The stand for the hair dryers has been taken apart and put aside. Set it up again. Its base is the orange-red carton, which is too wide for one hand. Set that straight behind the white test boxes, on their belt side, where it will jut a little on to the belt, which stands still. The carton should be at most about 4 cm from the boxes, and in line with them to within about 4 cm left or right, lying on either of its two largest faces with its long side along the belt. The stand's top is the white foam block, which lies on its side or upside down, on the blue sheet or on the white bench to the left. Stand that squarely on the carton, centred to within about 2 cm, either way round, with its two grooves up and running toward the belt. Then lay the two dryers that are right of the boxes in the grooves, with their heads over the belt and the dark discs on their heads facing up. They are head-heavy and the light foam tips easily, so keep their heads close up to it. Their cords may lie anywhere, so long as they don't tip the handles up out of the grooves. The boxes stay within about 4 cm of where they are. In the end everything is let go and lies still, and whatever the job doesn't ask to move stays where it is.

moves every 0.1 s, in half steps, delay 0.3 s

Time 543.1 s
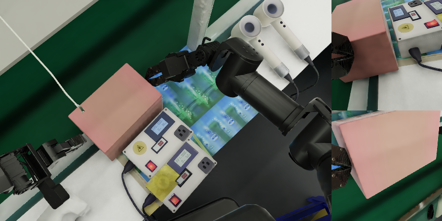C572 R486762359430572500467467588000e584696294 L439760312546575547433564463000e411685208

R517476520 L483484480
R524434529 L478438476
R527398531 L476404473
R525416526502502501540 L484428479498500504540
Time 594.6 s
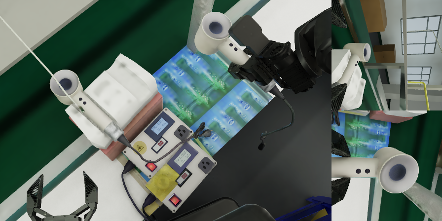C572 R548710353481585549569477568038e631638295 L439710288492508599600502507095e404655173

hold
hold
hold
hold
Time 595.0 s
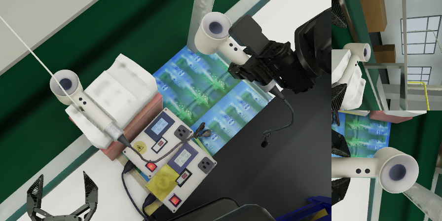C572 R548710353481585549569477568038e631638295 L439710288492508599600502507095e404655173

hold
hold
hold
hold
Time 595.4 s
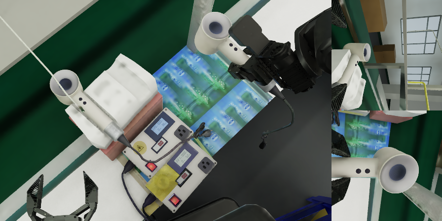C572 R548710353481585549569477568038e631638295 L439710288492508599600502507095e404655173

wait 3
R495500506e492500507
R478502518e476498522
R454506531e454498540
R430510539499498497490e431500555
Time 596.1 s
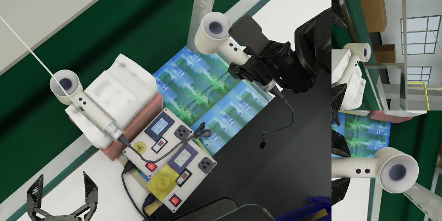C572 R548710353481585549569477568038e630638296 L439710288492508599600502507095e404655173

R406514543e408504566
R382518540e387508567
R363522533496498498490e372510562
R350526520e358514553
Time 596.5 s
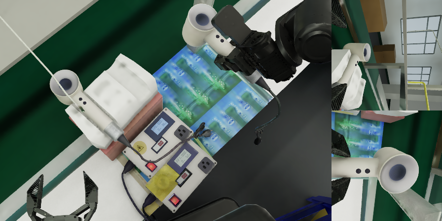C572 R537710360481585549569476568038e621638303 L439710288492508599600502507095e404655173

R343526508497496501490e355518538
R344528491e357520524
R352528479496496500490e363520511
R366526468e374518499
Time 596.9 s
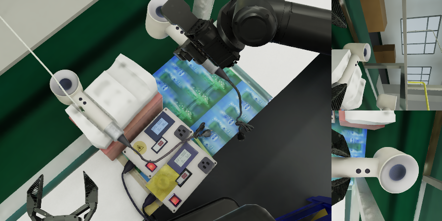C572 R511714367482586548569476569038e596640314 L439710288492508599600502507095e404655173

R388524465e395516491
R417520469e423514489
R452514479e455510491
R482508491e482506496
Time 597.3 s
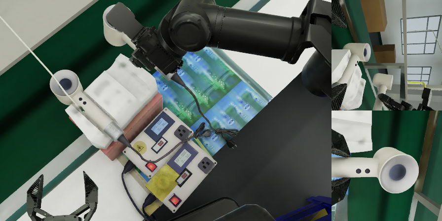C572 R483718363480586546568478570038e571643317 L439710288492508599600502507095e404655173

R498504499
R504504502
R504504502
R504504502
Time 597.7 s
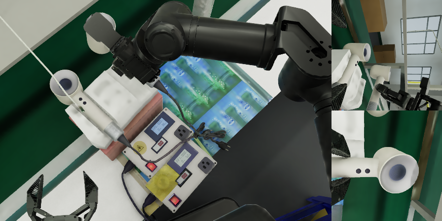C572 R474719360480587546567478571038e562645315 L439710288492508599600502507095e404655173

R504504502
R502504501
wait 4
R495506491
R489512481497500501490
R485516472
R485516472
R484514474
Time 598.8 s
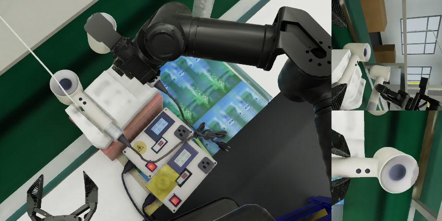C572 R474721360481587546568478570038e562645315 L439710288492508599600502507095e404655173

R484514474
R491520482
R499528488
R504532493
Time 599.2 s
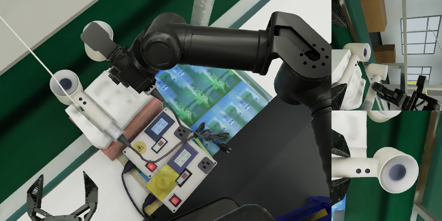C572 R471723355480587545568479570038e561648315 L439710288492508599600502507095e404655173

R504532491
R505532494
R507532495
R507530495
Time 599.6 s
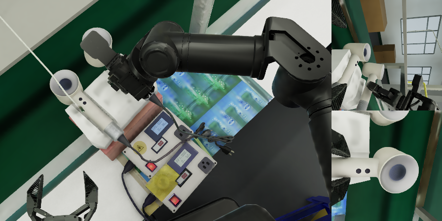C572 R471728353480587545568479571038e560650314 L439710288492508599600502507095e404655173

R504518495498498499519
R502508496498498499519
R501502498500500500517
R503504499501500498508
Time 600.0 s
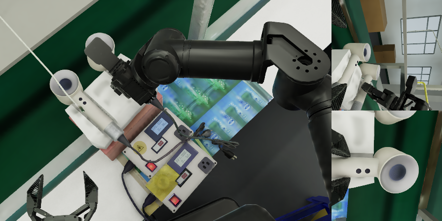C572 R471733352480587545567479571039e561653314 L439710288492508599600502507095e404655173

R502504496
R502504496
R501504498
hold
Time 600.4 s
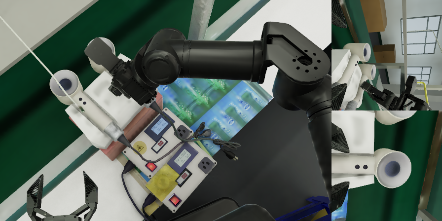C572 R471733352480587545567479571056e561653314 L439710288492508599600502507095e404655173

R510458489498500499506
R516412481500500500506
R529388485503500504509
R547396485503500504507
R559406484
R557404483
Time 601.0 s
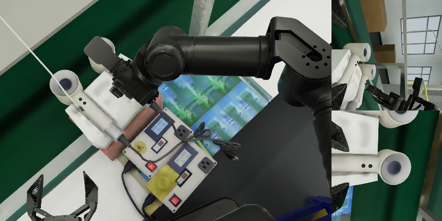C572 R474724348481588544567479571060e565649315 L439710288492508599600502507095e404655173

R535438493
R512474503e515476501
R501496503e502486501
R501496503
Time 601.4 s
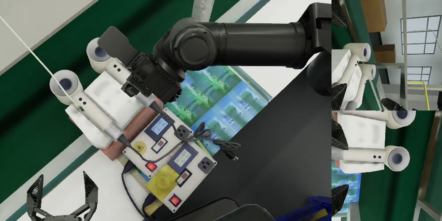C572 R485707344480587544567479571066e576642317 L439710288492508599600502507095e404655173

R501496503
hold
hold
hold
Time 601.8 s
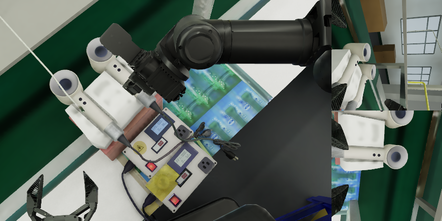C572 R485705344480587545567479571066e577640317 L439710288492508599600502507095e404655173

hold
hold
hold
hold
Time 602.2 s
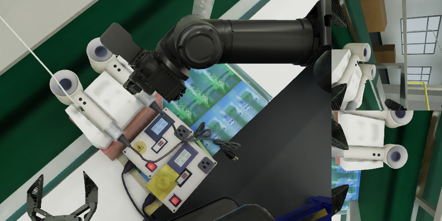C572 R485705345480587545567479571066e577640317 L439710288492508599600502507095e404655173

hold
hold
hold
hold
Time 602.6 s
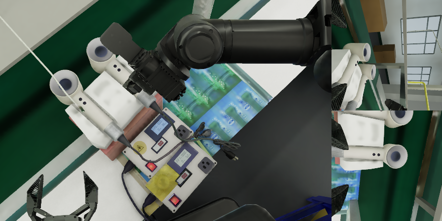C572 R485705345480587545567479571066e578640317 L439710288492508599600502507095e404655173

hold
hold
hold
hold
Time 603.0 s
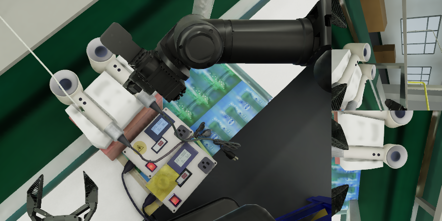C572 R485705345480587545567479571066e578640317 L439710288492508599600502507095e404655173

done
